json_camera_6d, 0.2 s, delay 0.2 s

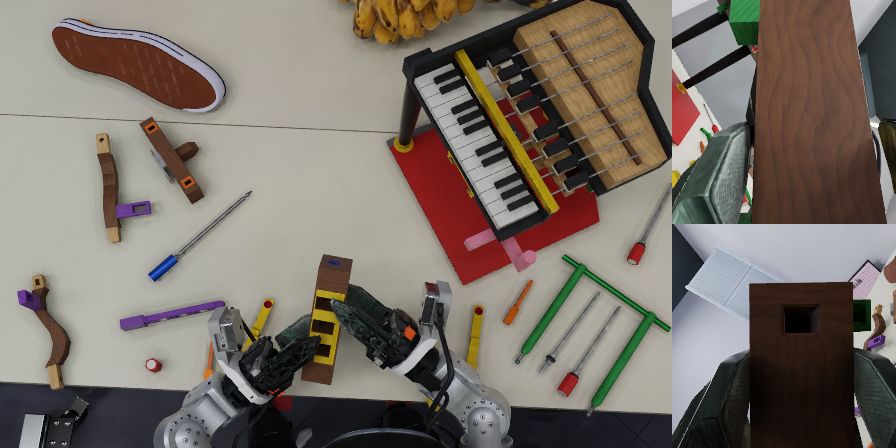R 6 85 777, -77 -63 -11, 7 -25 97, 50. L -21 123 786, 76 -61 -22, -7 26 -96, 65. Camera 933, 0 -31 -95
{"right": {"position": [0.006, 0.085, 0.777], "rotation": [0.639, -0.732, -0.235, 0.065, -0.253, 0.965], "gripper": 0.050}, "left": {"position": [-0.021, 0.123, 0.786], "rotation": [-0.644, -0.749, -0.157, -0.070, 0.263, -0.962], "gripper": 0.065}}

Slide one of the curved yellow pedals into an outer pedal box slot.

{"right": {"position": [-0.003, 0.077, 0.785], "rotation": [0.495, -0.787, -0.368, 0.156, -0.336, 0.929], "gripper": 0.008}, "left": {"position": [-0.044, 0.140, 0.793], "rotation": [-0.646, -0.747, -0.157, -0.065, 0.258, -0.964], "gripper": 0.065}}
